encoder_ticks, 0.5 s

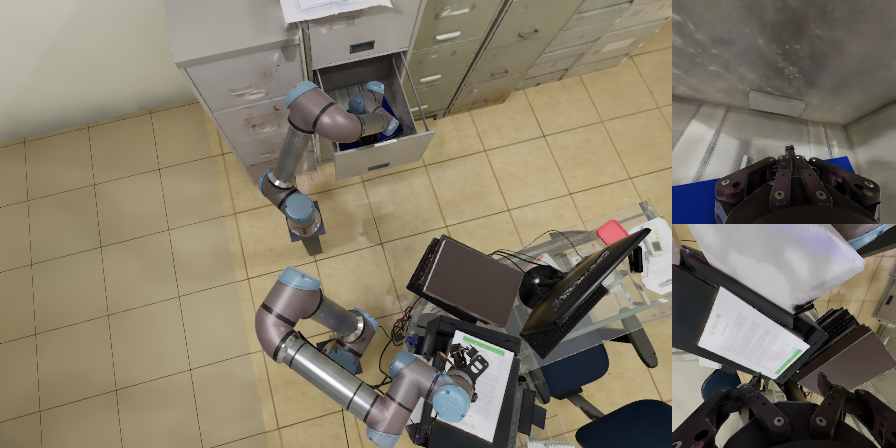R joints 44 -126 111 -95 -69 -41, 379 -373 1182, 48 1 -88, 1 100 2, 88. L joints 121 -57 103 -107 -110 -58, 379 582 741, -21 -53 -82, -97 -2 26, 0. Camera 39 -107 2306, 6 23 -97, 97 -26 0
2547,620,3308,969,1259,1580,88,3425,1403,3223,831,791,1387,0

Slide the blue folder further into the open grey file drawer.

2547,620,3308,969,1259,1580,88,3428,1388,3225,781,885,1371,0
